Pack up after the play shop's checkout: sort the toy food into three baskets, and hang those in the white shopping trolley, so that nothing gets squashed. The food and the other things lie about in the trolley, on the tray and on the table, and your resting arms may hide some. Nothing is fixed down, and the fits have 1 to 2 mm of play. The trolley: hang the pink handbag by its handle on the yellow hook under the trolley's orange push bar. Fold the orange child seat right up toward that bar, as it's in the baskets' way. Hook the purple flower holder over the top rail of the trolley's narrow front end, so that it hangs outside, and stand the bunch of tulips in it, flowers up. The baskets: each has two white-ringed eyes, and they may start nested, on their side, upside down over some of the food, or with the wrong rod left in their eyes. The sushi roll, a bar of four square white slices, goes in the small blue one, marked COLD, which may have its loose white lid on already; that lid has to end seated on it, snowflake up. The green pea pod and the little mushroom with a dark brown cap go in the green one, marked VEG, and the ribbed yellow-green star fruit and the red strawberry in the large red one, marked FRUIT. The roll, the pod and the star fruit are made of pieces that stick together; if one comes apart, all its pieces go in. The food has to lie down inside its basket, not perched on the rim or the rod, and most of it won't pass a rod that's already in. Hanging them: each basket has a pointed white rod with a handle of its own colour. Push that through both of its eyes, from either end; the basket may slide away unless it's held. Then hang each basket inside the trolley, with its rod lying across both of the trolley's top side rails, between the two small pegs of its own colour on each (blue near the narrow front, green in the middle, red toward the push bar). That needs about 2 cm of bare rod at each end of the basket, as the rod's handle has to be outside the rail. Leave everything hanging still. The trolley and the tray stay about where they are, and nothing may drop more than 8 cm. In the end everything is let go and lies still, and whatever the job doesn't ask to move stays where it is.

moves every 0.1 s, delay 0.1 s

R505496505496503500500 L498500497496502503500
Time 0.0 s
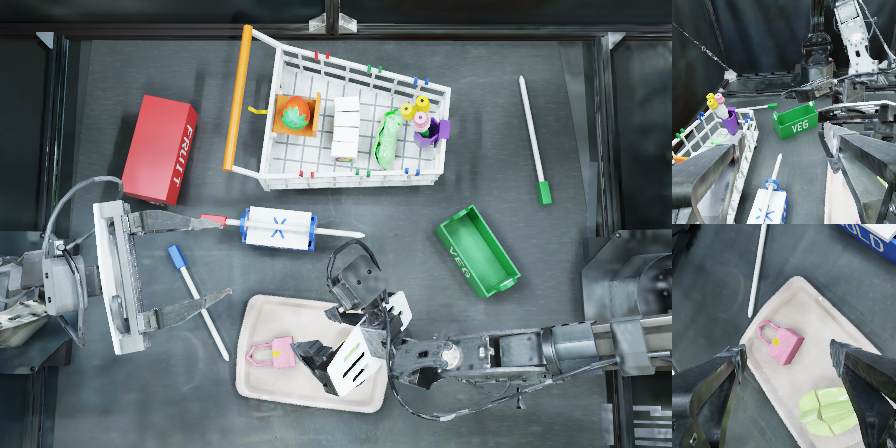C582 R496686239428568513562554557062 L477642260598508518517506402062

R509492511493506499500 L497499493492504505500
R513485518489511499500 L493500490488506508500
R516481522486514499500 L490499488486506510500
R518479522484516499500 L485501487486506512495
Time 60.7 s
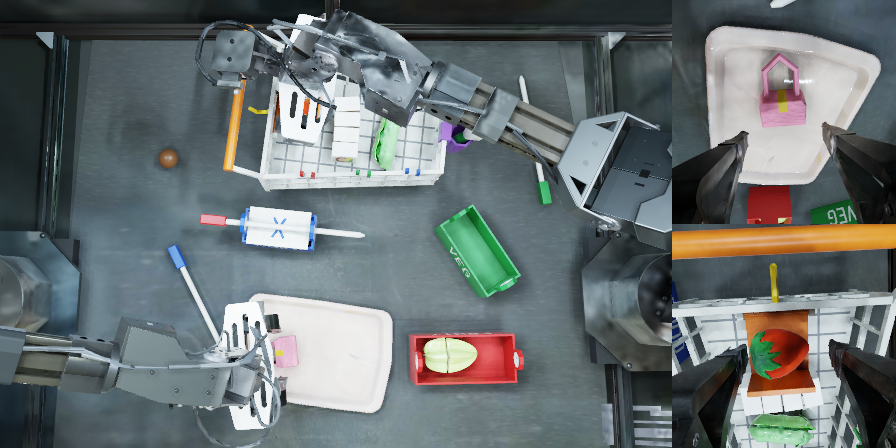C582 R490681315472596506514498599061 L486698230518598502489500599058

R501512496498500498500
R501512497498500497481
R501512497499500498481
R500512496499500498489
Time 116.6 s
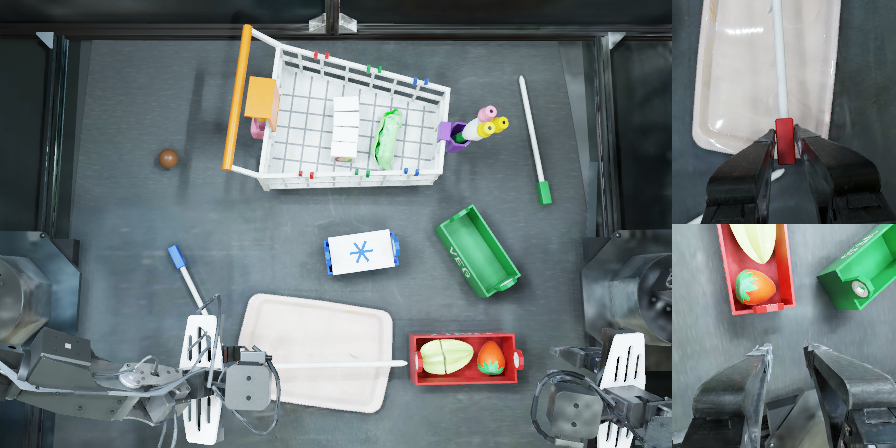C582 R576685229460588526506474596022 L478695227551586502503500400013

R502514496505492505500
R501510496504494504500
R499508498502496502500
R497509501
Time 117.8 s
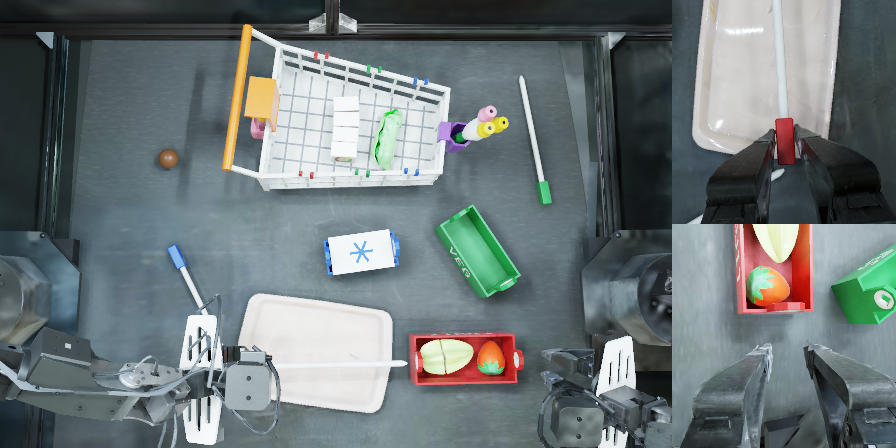C582 R576692228453584525497470595022 L478695227551586502503500400013

R499502502
hold
hold
hold
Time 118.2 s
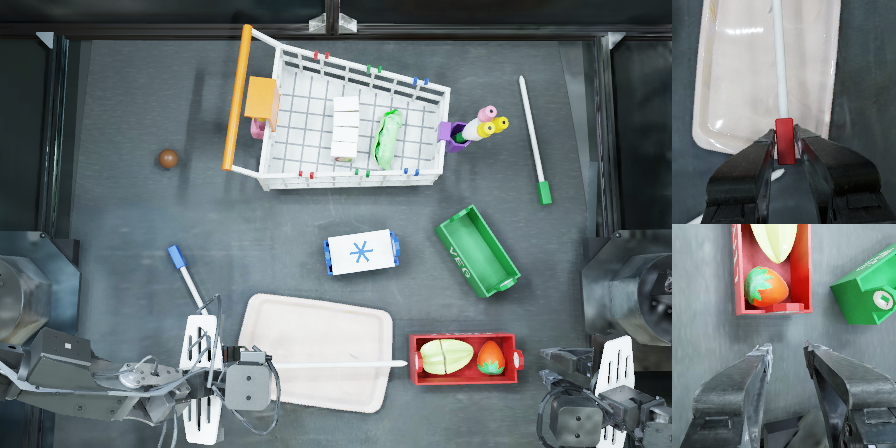C582 R576692228453584526498469595022 L478695227551586502503500400013

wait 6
R496507502 L502499500501501499490
R493513504500501501500 L504498499
R492514505 L504498499501501498490
R493513504 L506499499
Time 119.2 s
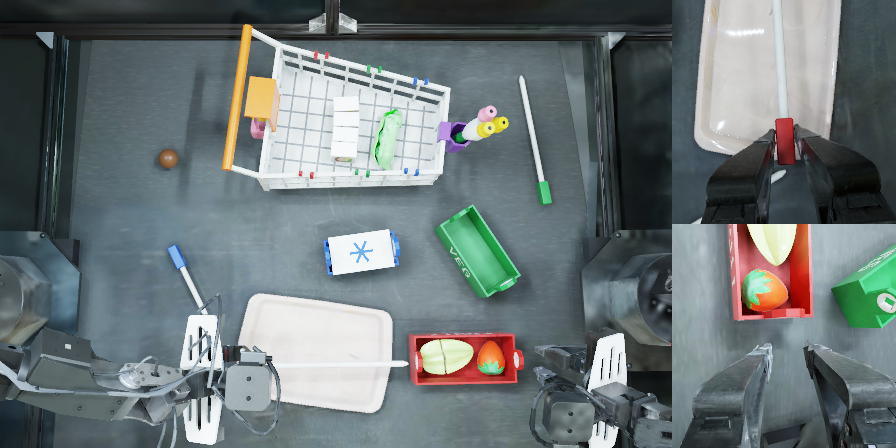C582 R574695229452584527499469595022 L478695227552585502502501400013

R494511503 L506499500
R496509503 L507500500501500499490
R496508503 L506500501
R496508503 L506500501
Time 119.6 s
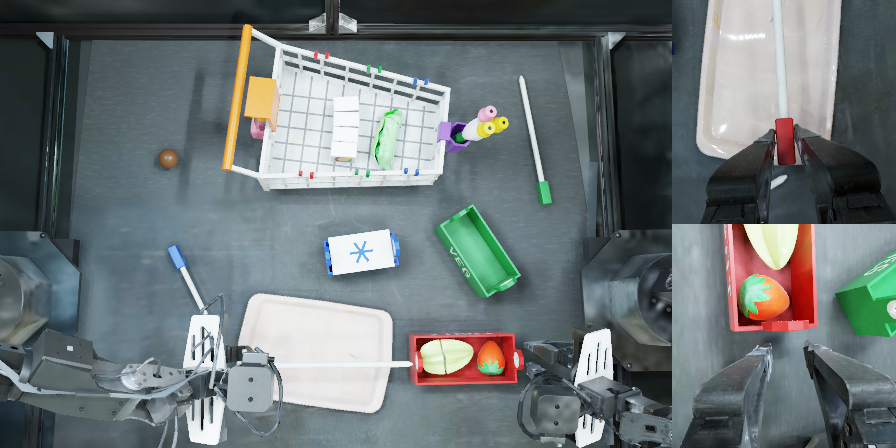C582 R572699230452584527499469595022 L480694227553585503502502400013

R496507503 L507500500
R497507502 L507501500499499500490
R498505502 L505501500
R499502501 L504501500
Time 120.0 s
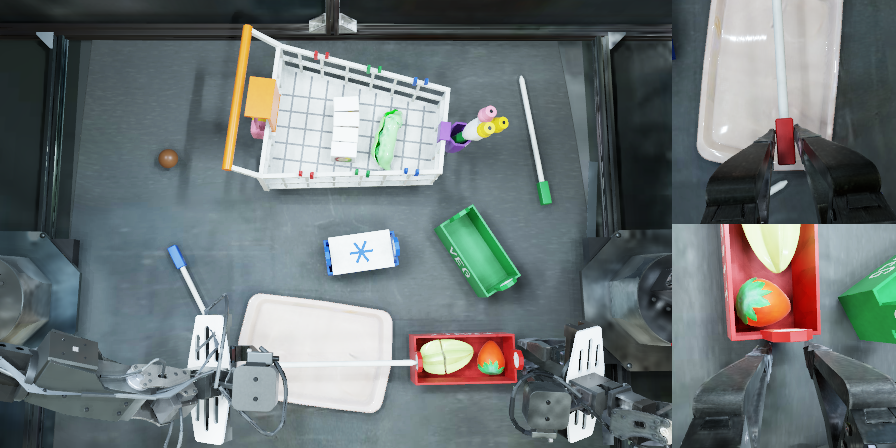C582 R571701231452584527499469595022 L481694227553584503503501400013

L502500500
L503500500
L503500500
L502500499
hold
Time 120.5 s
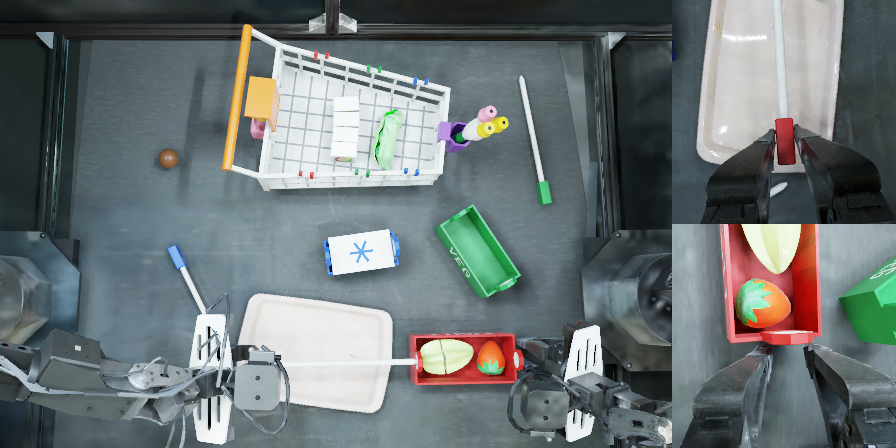C582 R570701231452584527499469595022 L482694227553585503503501400013

hold
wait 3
L504501501
L507501501501500501490
L514500501
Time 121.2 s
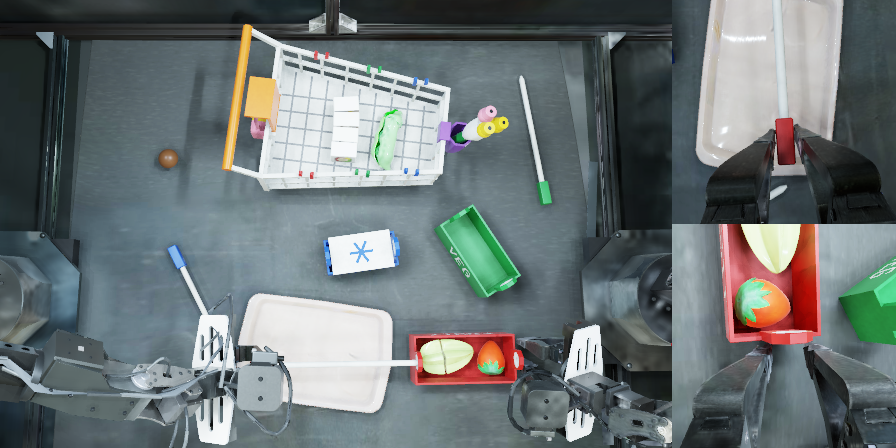C582 R571702231452584527499469595022 L483694227553585503503501400013

L517500501
L521499501
L524499501
L526499501
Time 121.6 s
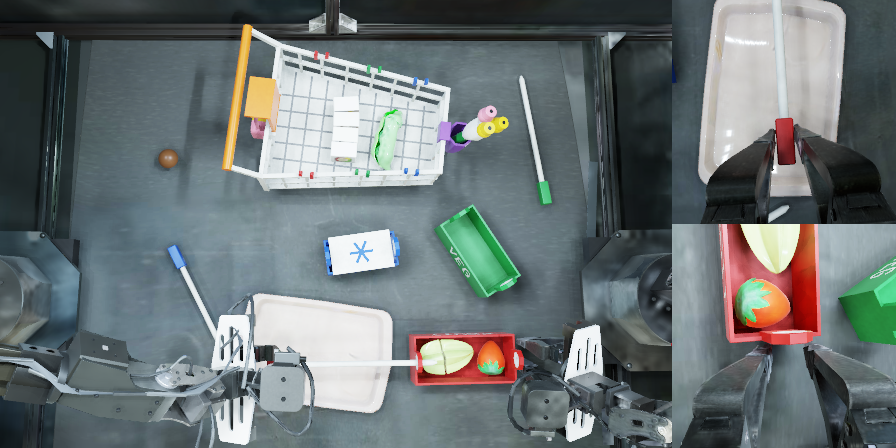C582 R571701231452584527499469595022 L488694227553585503503502400013

L526499501
L526499501
L526499500
L526498500
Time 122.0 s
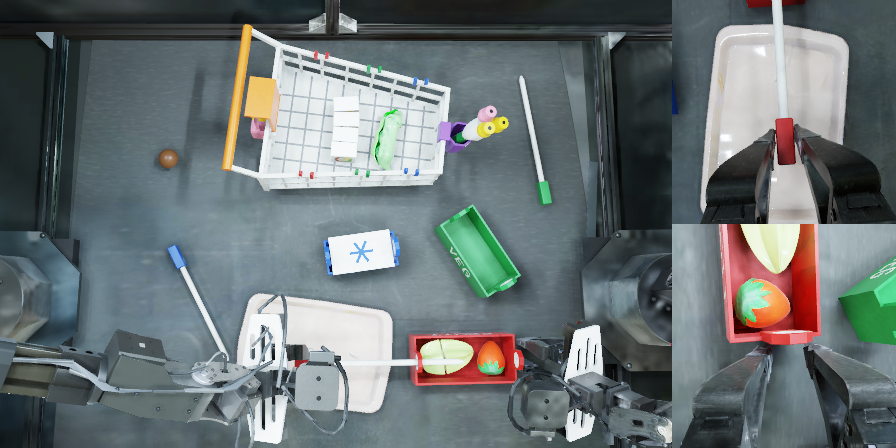C582 R571701231452584527499469595022 L499695227553585503503502400013

L527498500
L526498501
L523497500
L517498501
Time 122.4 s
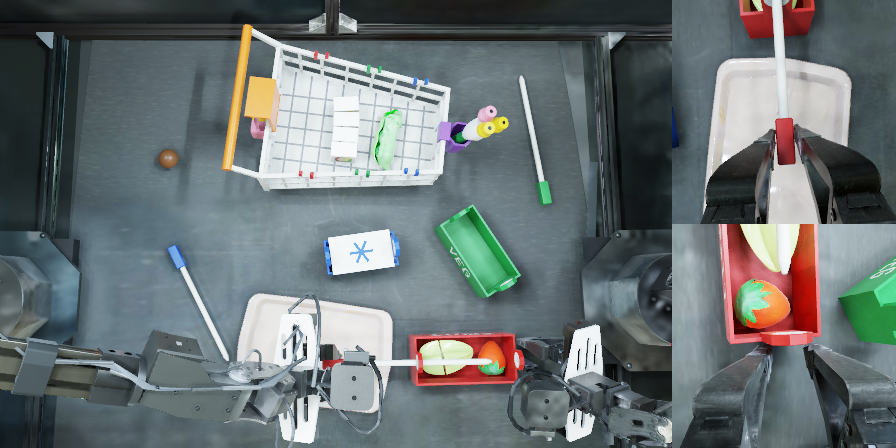C582 R571701231452584527499469595022 L507695227552585503503502400013

L513497501
L512497501
L508497500
L507498500
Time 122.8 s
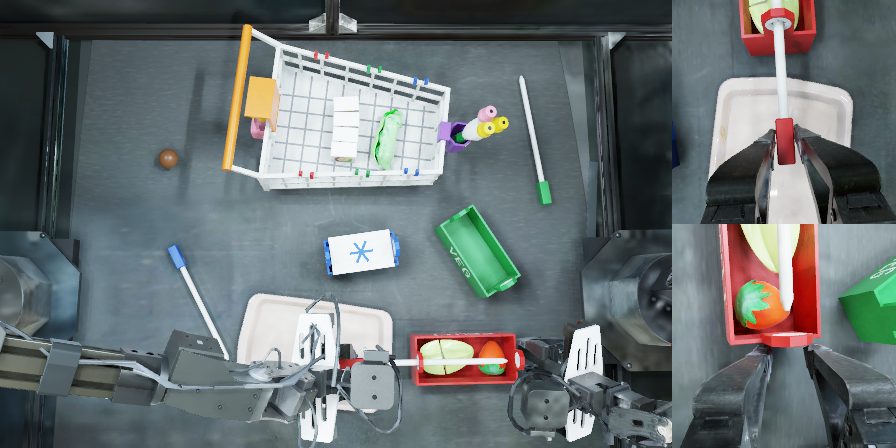C582 R571701231452584527499469595022 L513695228552585503503502400013

L507498500
L506497500
L506497500
L507497501
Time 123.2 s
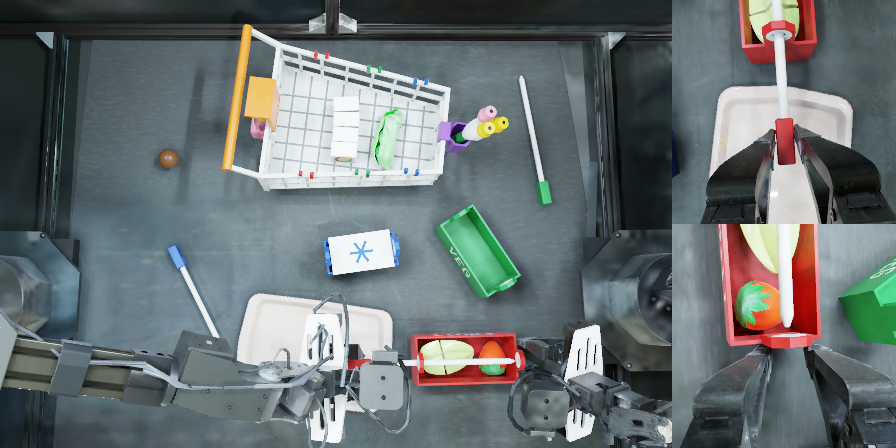C582 R571701231452584527499469595022 L515695228552585503503502400013

L507497500
L504497500
L502497501
L500497501
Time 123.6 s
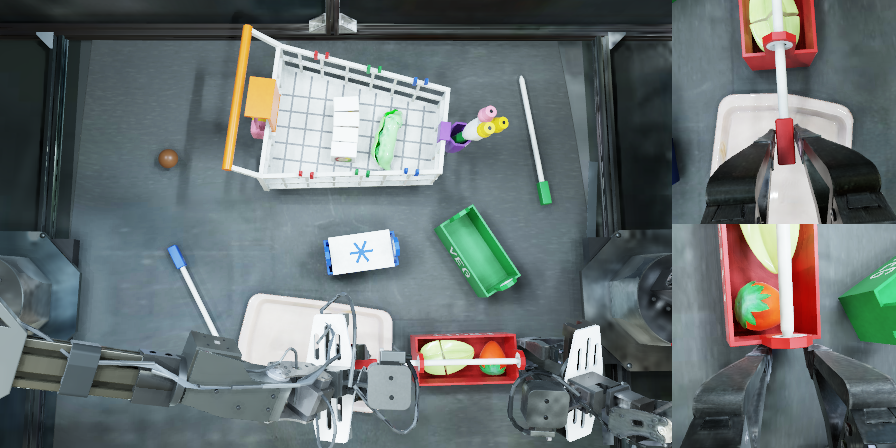C582 R571701231452584527499469595022 L517695227552585503503502400013

L500497501
L500497500
L500497500
L500497501
L500497500
L500497500
L500498500
L500498500
L500497500
L500497500
L504498499
L508497499499499501490
L514499499
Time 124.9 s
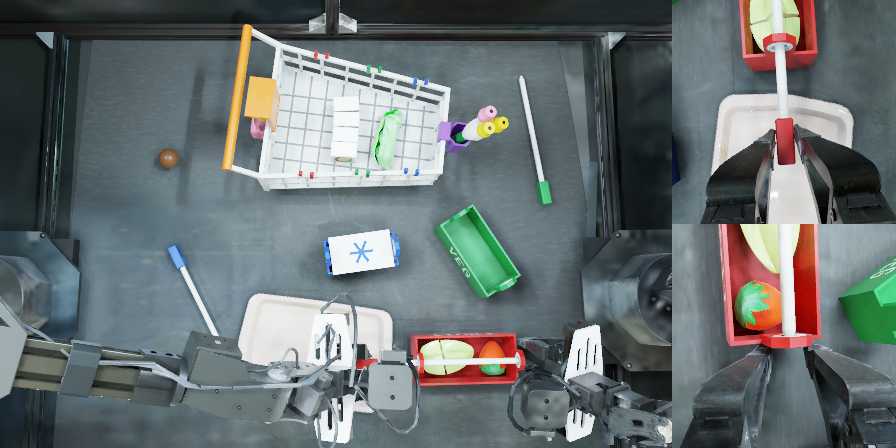C582 R571701231452584527499469595022 L517695228552585504503502400013

L518502500
L518502500
L516503501
L512503500
